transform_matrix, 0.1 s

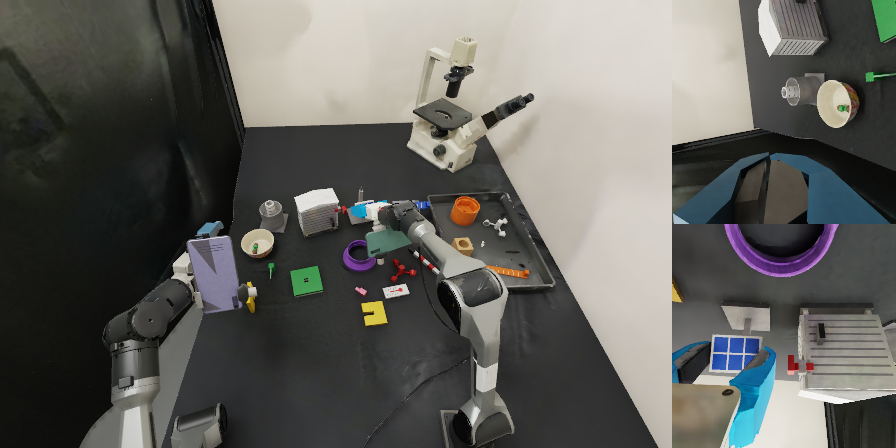R 614 -91 102, 70 18 -69, -25 97 1, 64. L 330 258 268, 87 -16 -47, -47 8 -88, 48. Camera -112 -6 858, 66 1 -75, 1 -100 -1
right matrix: -0.665 -0.247 0.705 0.614 -0.165 0.969 0.184 -0.091 -0.728 0.006 -0.685 0.102; gripper: 0.064
left matrix: -0.178 -0.466 0.867 0.330 -0.984 0.077 -0.161 0.258 0.008 -0.882 -0.472 0.268; gripper: 0.048

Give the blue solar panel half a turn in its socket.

right matrix: -0.680 -0.244 0.692 0.615 -0.165 0.970 0.179 -0.092 -0.715 0.008 -0.699 0.092; gripper: 0.054
left matrix: -0.179 -0.466 0.867 0.331 -0.984 0.076 -0.162 0.258 0.010 -0.882 -0.472 0.268; gripper: 0.049
